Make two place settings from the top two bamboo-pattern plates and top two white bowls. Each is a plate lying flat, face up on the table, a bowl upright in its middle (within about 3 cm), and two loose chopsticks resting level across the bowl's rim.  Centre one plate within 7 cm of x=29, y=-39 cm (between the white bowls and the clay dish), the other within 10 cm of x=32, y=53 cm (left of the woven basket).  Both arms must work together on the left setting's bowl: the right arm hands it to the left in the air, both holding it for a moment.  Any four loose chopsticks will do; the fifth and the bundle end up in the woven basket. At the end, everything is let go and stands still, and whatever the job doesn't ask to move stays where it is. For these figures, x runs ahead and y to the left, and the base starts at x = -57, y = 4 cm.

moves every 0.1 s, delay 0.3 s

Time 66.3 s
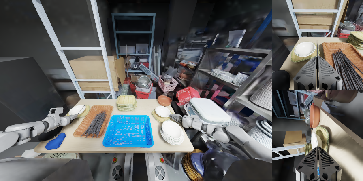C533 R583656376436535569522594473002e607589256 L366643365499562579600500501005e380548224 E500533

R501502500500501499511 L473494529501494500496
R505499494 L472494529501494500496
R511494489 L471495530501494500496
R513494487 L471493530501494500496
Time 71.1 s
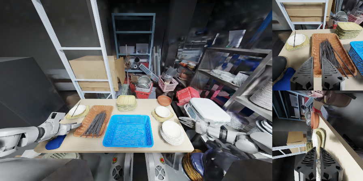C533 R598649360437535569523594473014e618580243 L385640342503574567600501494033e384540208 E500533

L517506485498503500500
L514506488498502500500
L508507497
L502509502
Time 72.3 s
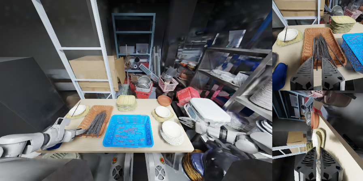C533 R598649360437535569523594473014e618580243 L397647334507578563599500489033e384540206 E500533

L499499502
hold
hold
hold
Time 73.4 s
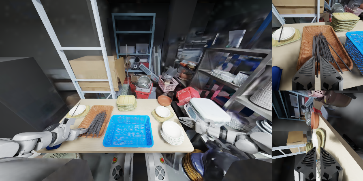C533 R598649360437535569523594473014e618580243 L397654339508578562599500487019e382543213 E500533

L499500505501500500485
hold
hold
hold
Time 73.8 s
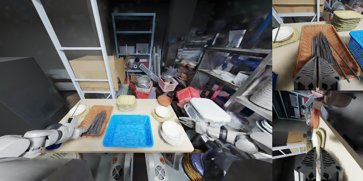C533 R598649360437535569523594473014e618580243 L398658344508578562599500487005e381546219 E500533

L500491497
L500481494502500499496
L502476493507500498496
L502475494512500498496
L501475496514499498496
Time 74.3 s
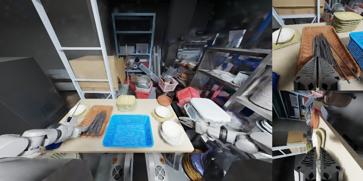C533 R598649360437535569523594473014e618580243 L397655344508577563599501487005e382545217 E500533

L500477497513499497496
L500488497507500498496
L500498497
L500501498
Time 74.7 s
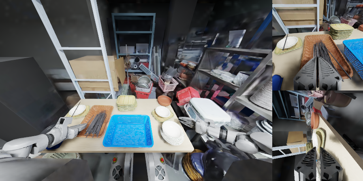C533 R598649360437535569523594473014e618580243 L397644344510565575599501487005e385544206 E500533

hold
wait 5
L489500511500497500496
L478500521500495500496
L478500523500496500496
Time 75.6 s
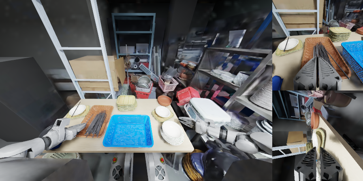C533 R598649360437535569523594473014e618580243 L397643343510562578599500487005e387545203 E500533

L478499524500496500496
L476500526500495500496
L475499527501495500496
L474498528501495500496
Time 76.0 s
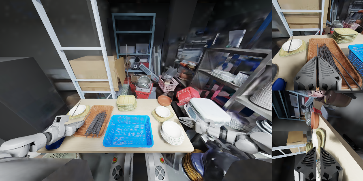C533 R598649360437535569523594473014e618580243 L390643350506562578600500492005e385547208 E500533

L473498528500495500496
L474498528500495500496
L474498528500495500496
L473497528500495500496
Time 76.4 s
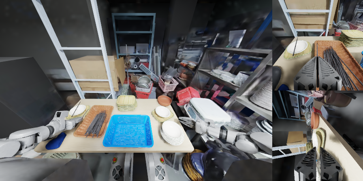C533 R598649360437535569523594473014e618580243 L380643360501562579600500499005e383550216 E500533

L473496529501495500496
L473496529501494500496
L472496529501494500496
L473495529501495500496
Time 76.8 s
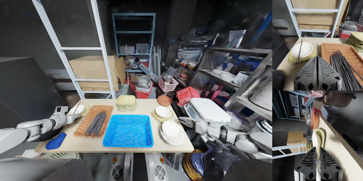C533 R598649360437535569523594473014e618580243 L371643368496562578600500505005e381552225 E500533

L473495529501495500496
L472495530501495500496
L472495530501495500496
L475502528501495500496
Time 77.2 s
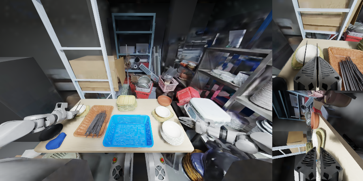C533 R598649360437535569523594473014e618580243 L360644378491562578599500512005e380554235 E500533

L478511525501495500496
L487515517502497500496
L495514511
L499514504
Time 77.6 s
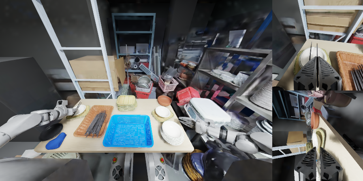C533 R598649360437535569523594473014e618580243 L350647388485563576598500519005e381556247 E500533

L499510502
L499504502
hold
L500500501500500501514
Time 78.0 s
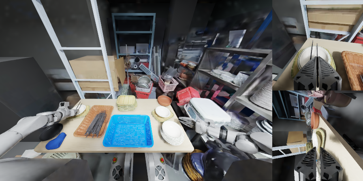C533 R598649360437535569523594473014e618580243 L347654392484562577598500521005e383561253 E500533

L501501500500500501511
L501500500500500500509
hold
hold
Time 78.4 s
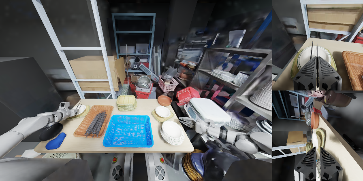C533 R598649360437535569523594473014e618580243 L347655392483561577598500521010e383561253 E500533

hold
L500487500
L500474500
L506470493499501500500
L513474484497502500500
L521489474496503501505
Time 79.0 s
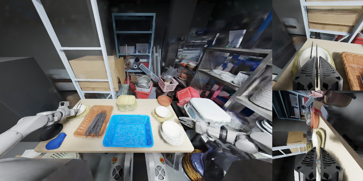C533 R598649360437535569523594473014e618580243 L347651392483561577598499522014e383560252 E500533

L526502469496504500505
L528509466495504499500
L518508476496502500500
L519508476497502500500
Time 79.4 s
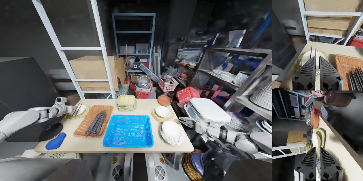C533 R598649360437535569523594473014e618580243 L352640387485562577598500519017e380553244 E500533

L523502474497502499500
L527505469496503499500
L519506477497502500500
L518505477497502500507
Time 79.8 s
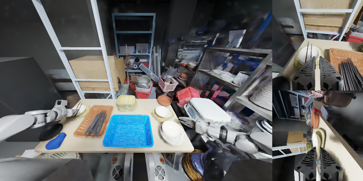C533 R598649360437535569523594473014e618580243 L360640378488565575599501515018e380552236 E500533

L521501475497503499507
L525503470496503499500
L518505477497502499500
L518504478498502500500
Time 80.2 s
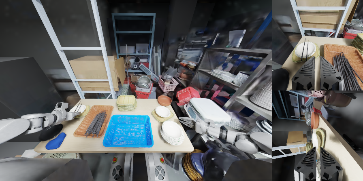C533 R598649360437535569523594473014e618580243 L368641370490567574599501513021e380550228 E500533

L521501475498502500500
L524501470497503500500
L516502479497502500500
L516503479497502500507
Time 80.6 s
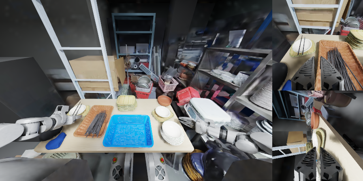C533 R598649360437535569523594473014e618580243 L376641361493569572600501509024e381549221 E500533

L521500475497502500507
L525501470497502499500
L517501479498502499500
L516501479497502500500
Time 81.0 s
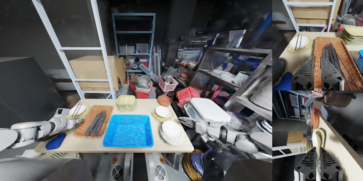C533 R598649360437535569523594473014e618580243 L385641351496572569600501505028e383547213 E500533

L521500475497503500500
L525501471497503499500
L516501479
L515503483498501500506
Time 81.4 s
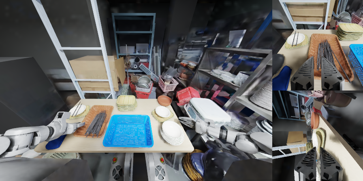C533 R598649360437535569523594473014e618580243 L393640342499574567600501501030e385545207 E500533

L517505483498502501506
L518506483498502501500
L514505486498502500500
L507506496
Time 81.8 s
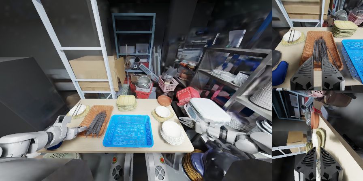C533 R598649360437535569523594473014e618580243 L401641334501576565600500498033e387543202 E500533

L503508503
L500508507
L498505508
L498503506
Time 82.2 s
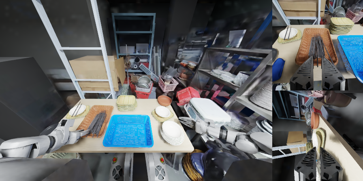C533 R598649360437535569523594473014e618580243 L406643329503578563600500496034e388542200 E500533

L499503506
L499503505
L498503506
L498503505
